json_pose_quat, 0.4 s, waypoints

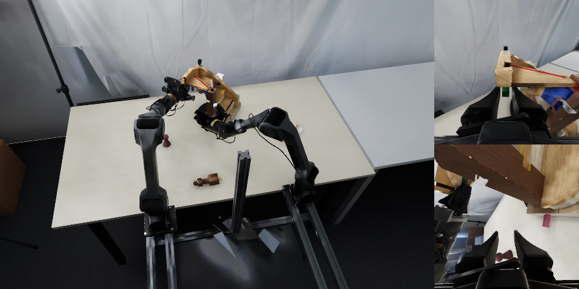R 417 67 117, 78 45 -43, -14 -54 -83, 30. L 561 106 201, 78 -58 -23, -59 -81 1, 20. Camera -560 166 1146, 62 -12 -78, -18 -98 0
{"right": {"position": [0.417, 0.067, 0.117], "rotation": [0.400, -0.802, 0.264, -0.357], "gripper": 0.030}, "left": {"position": [0.561, 0.106, 0.201], "rotation": [0.197, 0.746, -0.241, 0.589], "gripper": 0.020}}

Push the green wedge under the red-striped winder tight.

{"right": {"rotation": [0.400, -0.802, 0.265, -0.357]}, "left": {"position": [0.548, 0.113, 0.202], "rotation": [0.196, 0.746, -0.241, 0.589], "gripper": 0.019}}
